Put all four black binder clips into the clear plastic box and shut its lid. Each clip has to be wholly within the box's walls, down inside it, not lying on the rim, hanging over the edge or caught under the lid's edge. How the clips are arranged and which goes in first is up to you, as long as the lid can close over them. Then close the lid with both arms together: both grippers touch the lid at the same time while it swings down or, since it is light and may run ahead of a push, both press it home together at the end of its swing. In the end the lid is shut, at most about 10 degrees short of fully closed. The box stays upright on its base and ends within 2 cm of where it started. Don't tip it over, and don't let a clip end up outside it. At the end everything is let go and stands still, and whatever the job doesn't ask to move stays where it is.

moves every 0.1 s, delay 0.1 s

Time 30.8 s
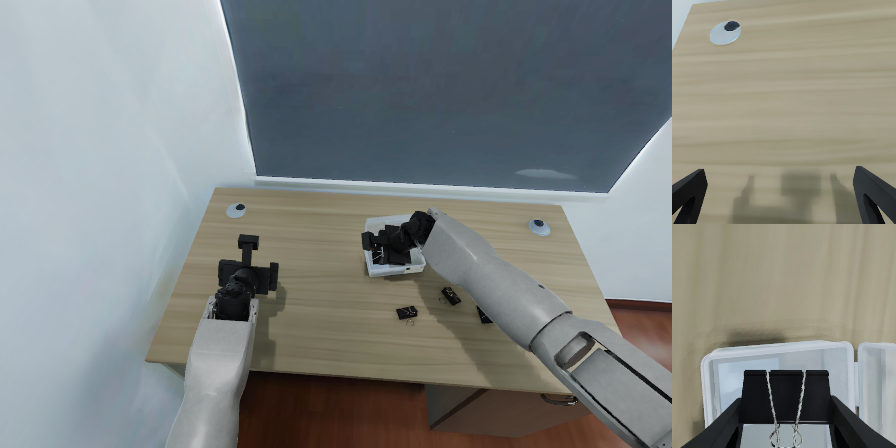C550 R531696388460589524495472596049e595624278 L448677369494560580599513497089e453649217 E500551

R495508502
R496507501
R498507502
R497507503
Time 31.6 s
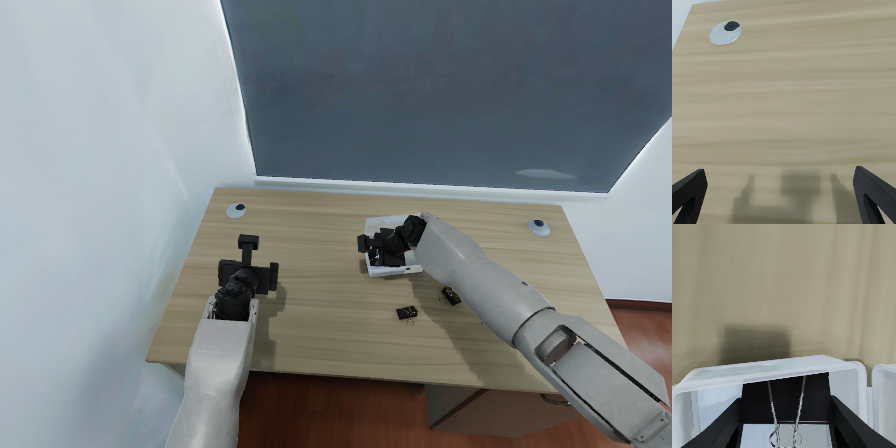C550 R529701390460589524495472596049e590624280 L448677369494560580599513497089e453649217 E500551

R498503501500501500514
R498502500500501500507
R499501500500500500505
hold
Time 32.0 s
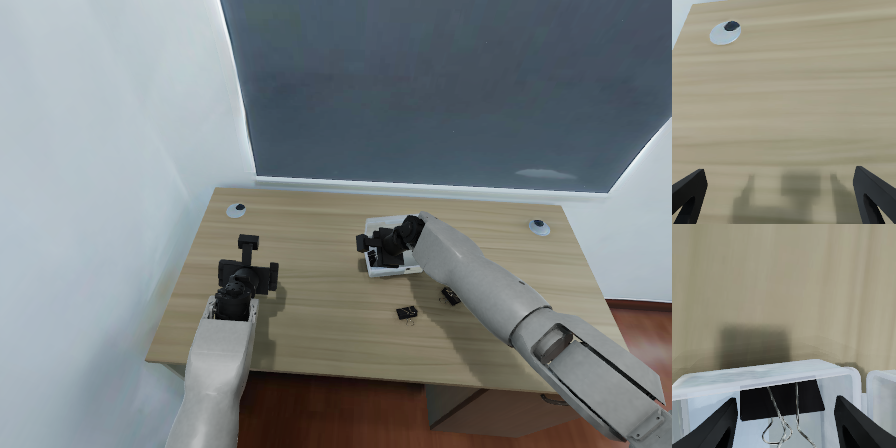C550 R528701391460588524496472596057e589624280 L448677369494560580599513497089e453649217 E500551

R501502499
R501502499
hold
R501497498
R501493497
R503482494
R506473491
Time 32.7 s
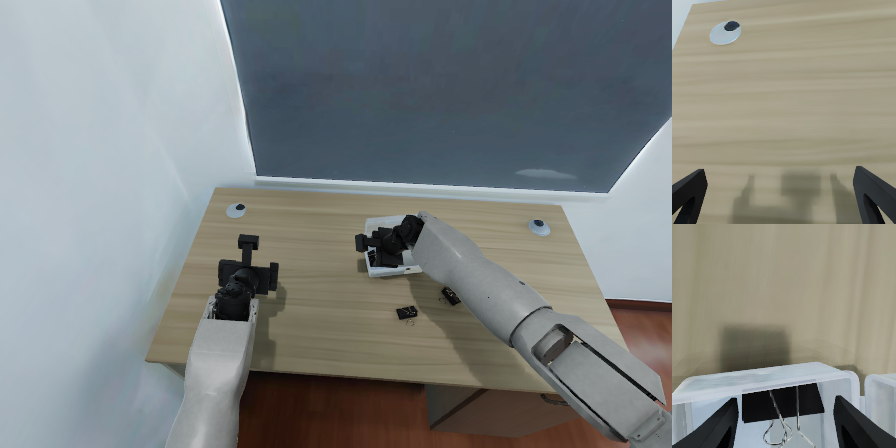C550 R527699390460589524495472596056e591624279 L448677369494560580599513497089e453649217 E500551

R512466488500500499510
R517463486500501499510
R525472484498501497506
R533483482497501496500
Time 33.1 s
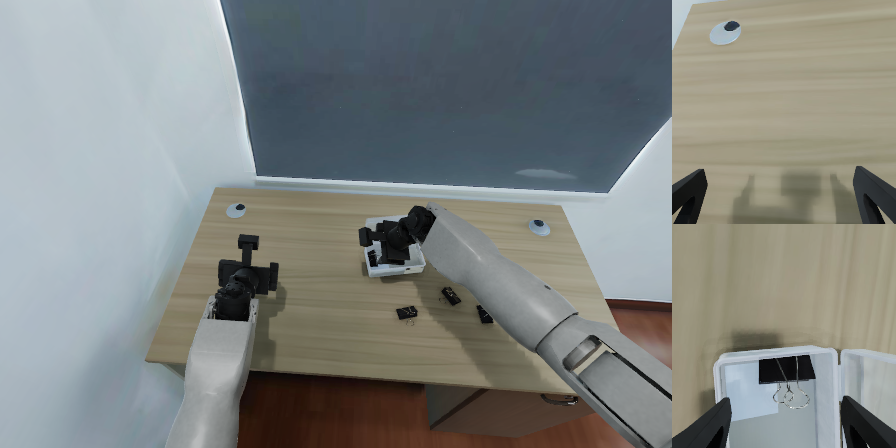C550 R531685384461589524495472596065e601624276 L448677369494560580599513497089e453649217 E500551

R531491486497501496500
R534497484497502495500
R535498484496502495500
R537497482496501495500
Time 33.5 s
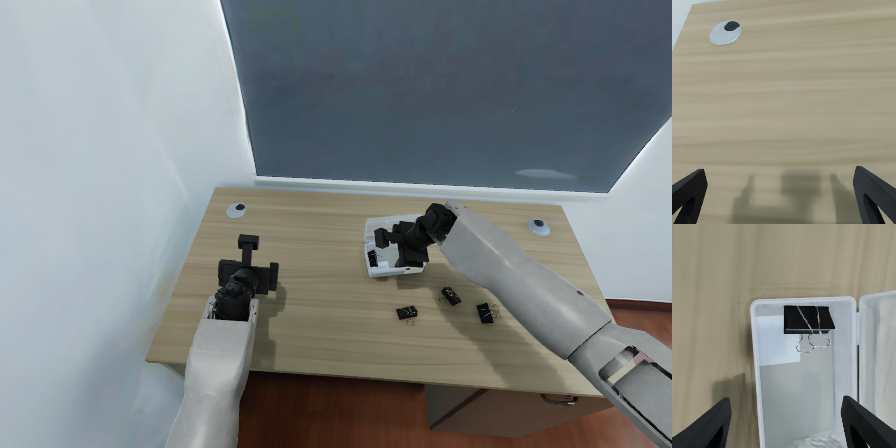C550 R543683378467593519495478597065e610622272 L448677369494560580599513497089e453649217 E500551

R527497490498501496500
R527498489498501496500
R530498486497501495500
R534498482496501495500
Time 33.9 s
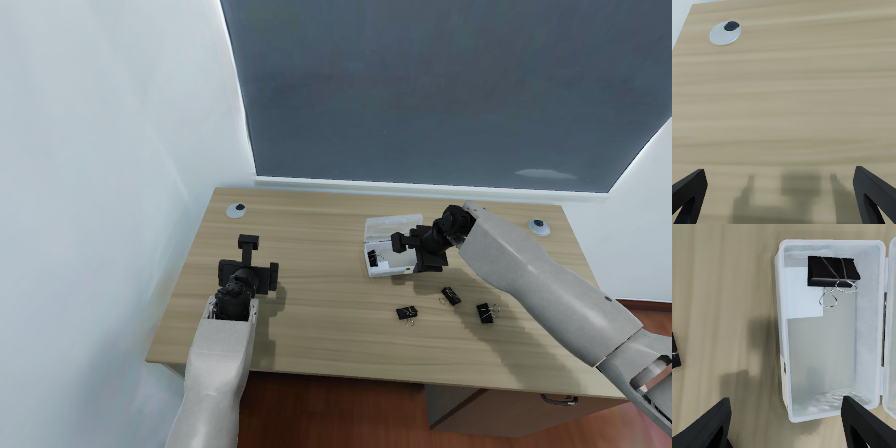C550 R553681373473595516495481598065e618620269 L448677369494560580599513497089e453649217 E500551

R528500489497501496500
R529502489497501496500
R531501486497501495500
R535501482496502494500
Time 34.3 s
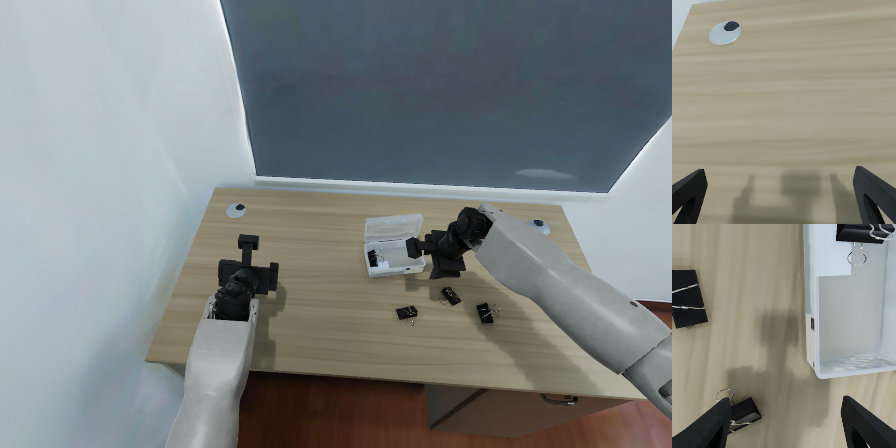C550 R563682368478597513495486599065e625618265 L448677369494560580599513497089e453649217 E500551

R528502488498502496500
R528502489498501496500
R531503485497501495500
R535502482496501494500
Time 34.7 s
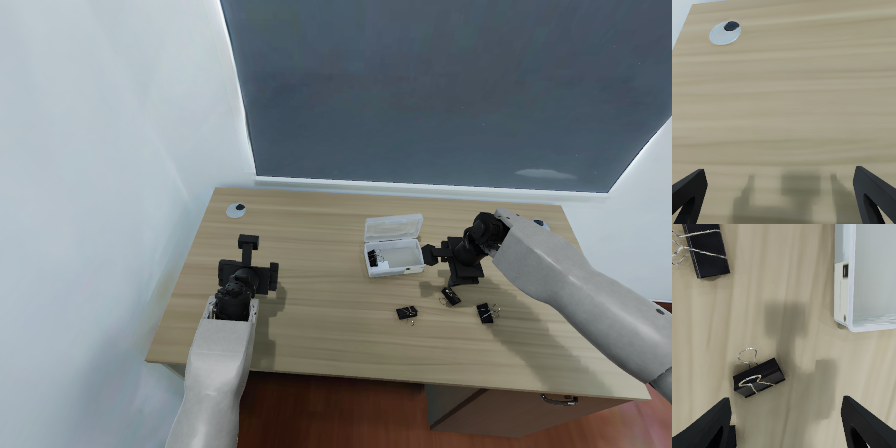C550 R574682363484598509496490599065e631615262 L448677369494560580599513497089e453649217 E500551

R528502488497501496500
R527502488497501496500
R530502485497501495500
R535503481496501494500
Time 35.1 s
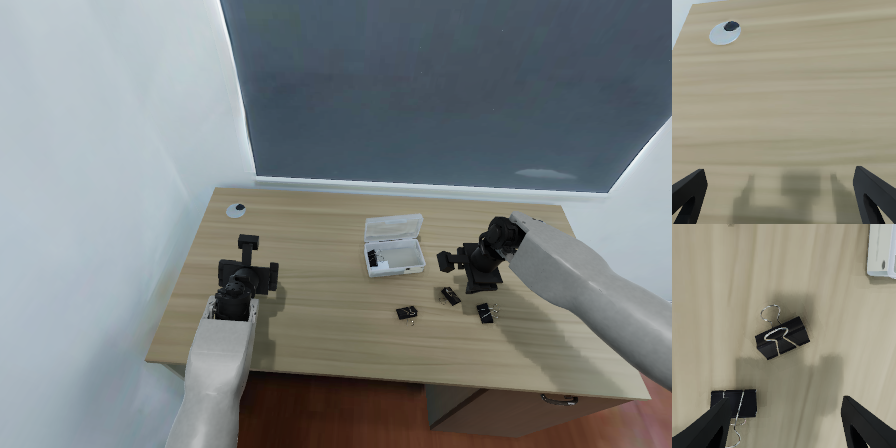C550 R584683358490599506496494600065e636613259 L448677369494560580599513497089e453649217 E500551

R528502487498501496500
R525502490498502496500
R523503489498501496500
R522503489498501497500
